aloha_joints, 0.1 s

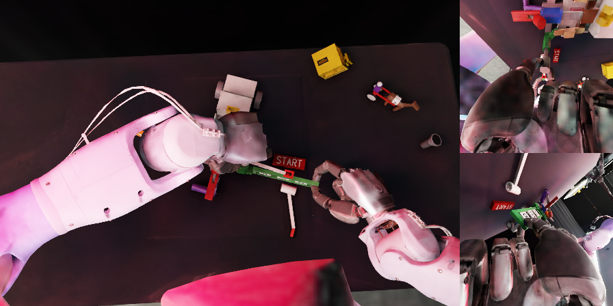R joints 26 -79 21 123 -91 -38 -17, 329 -166 104, 28 64 -71, -92 38 -2, 6, tips -46 -82 194, -43 -94 193, -28 -75 101, -8 -76 93, 11 -84 84. L joints 93 -35 -9 99 -121 17 22, 383 -23 179, 2 -2 -100, 40 -91 3, 17, tips -45 82 193, -44 108 192, -28 79 97, -7 80 91, 12 87 82. Camera 240 24 946, 20 -2 -98, -11 -99 0
[1.624, -0.605, -0.151, 1.729, -2.110, 0.289, 0.384, 0.17, -0.045, 0.082, 0.193, -0.044, 0.108, 0.192, -0.028, 0.079, 0.097, -0.007, 0.080, 0.091, 0.012, 0.087, 0.082, 0.451, -1.374, 0.363, 2.141, -1.581, -0.664, -0.299, 0.06, -0.046, -0.082, 0.194, -0.043, -0.094, 0.193, -0.028, -0.075, 0.101, -0.008, -0.076, 0.093, 0.011, -0.084, 0.084]

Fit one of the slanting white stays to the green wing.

[1.651, -0.600, -0.192, 1.726, -2.089, 0.264, 0.369, 0.00, -0.045, 0.082, 0.193, -0.044, 0.108, 0.192, -0.028, 0.079, 0.096, -0.007, 0.080, 0.091, 0.012, 0.087, 0.082, 0.451, -1.375, 0.363, 2.141, -1.581, -0.664, -0.299, 0.00, -0.046, -0.081, 0.194, -0.043, -0.094, 0.193, -0.028, -0.075, 0.101, -0.008, -0.076, 0.093, 0.011, -0.084, 0.084]
